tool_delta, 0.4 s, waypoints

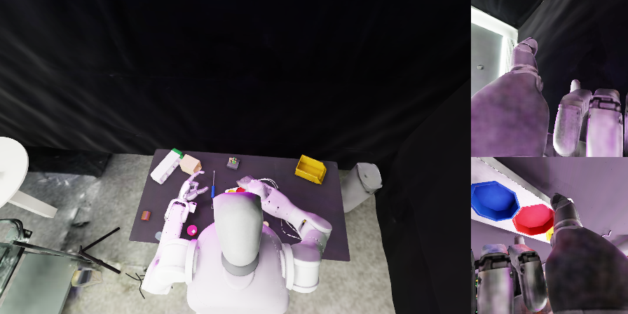R 31 1328 528, -3 100 -1, 24 0 -97, 70, tips -53 -56 200, -52 -141 201, -25 -78 97, -4 -80 91, 14 -85 82. L -171 1159 516, 96 -15 26, -26 2 97, 79, tips -53 59 195, -55 153 195, -22 83 95, -3 85 90, 15 90 78. Camera 1357, -1 87 50, 100 1 0

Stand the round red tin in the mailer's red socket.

R580518407501468502503t500500500i500500500 L500500500500500500503t500500500i500500500
